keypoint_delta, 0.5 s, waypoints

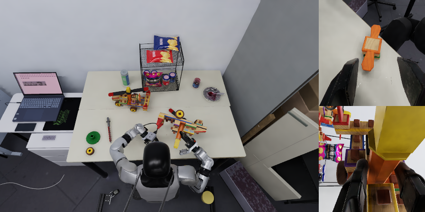R 145 946 398, -69 -25 67, 0 -94 -35, 29. L 0 1100 373, 68 53 -51, -59 -2 -81, 46. Camera 1169, 1 85 53, 100 -2 0

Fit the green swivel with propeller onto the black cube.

R500500500500472490500527511 L536513501479496485493493473
